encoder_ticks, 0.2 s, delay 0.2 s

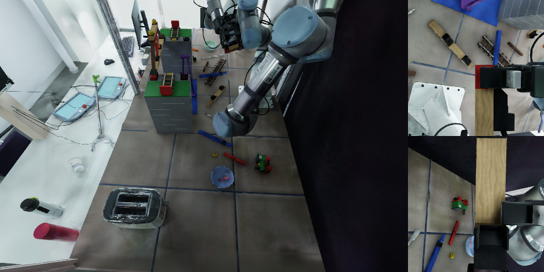R joints 36 -37 103 -48 141 -75, 294 135 480, -29 81 -50, 5 54 84, 31. L joints -43 -129 -152 -63 -134 -97, 227 138 509, -7 -54 -84, 30 -81 50, 38. Camera 384 1118 1019, 2 -57 -82, -100 -5 1
2457,1632,3225,1504,3656,1197,31,1562,575,319,1333,521,950,38

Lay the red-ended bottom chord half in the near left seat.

2457,1632,3225,1504,3656,1197,0,1493,544,307,1397,454,980,38
